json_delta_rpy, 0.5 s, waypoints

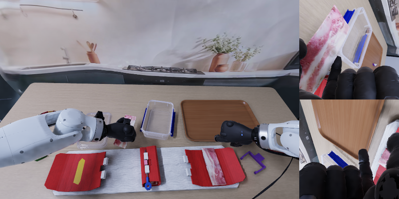R 436 -333 87, 13 -8 -99, -57 -82 -1, 41, tips -4 -132 203, -6 -183 194, -10 -146 111, 0 -145 100, 18 -139 91. L 476 92 112, 51 1 -86, -4 -100 -3, 55, tips 3 114 209, 7 179 202, -2 137 116, 12 137 103, 26 136 94. Camera 84 -9 698, 69 0 -72, -1 -100 0

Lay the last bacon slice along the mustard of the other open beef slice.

{"right": {"position": {"x": 76.4, "y": -59.4, "z": -8.5}, "rotation": {"roll": 2.5, "pitch": 5.9, "yaw": -33.5}, "grip": 0.41, "thumb": {"thumb_x": -0.2, "thumb_y": 0.2, "thumb_z": 0.1}, "index": {"index_x": -0.1, "index_y": -0.2, "index_z": 0.1}}, "left": {"position": {"x": -103.0, "y": 140.9, "z": -34.6}, "rotation": {"roll": 0.1, "pitch": 0.6, "yaw": 3.6}, "grip": 0.49, "thumb": {"thumb_x": -0.6, "thumb_y": 0.2, "thumb_z": 0.1}, "index": {"index_x": -0.5, "index_y": 0.7, "index_z": 0.3}}}
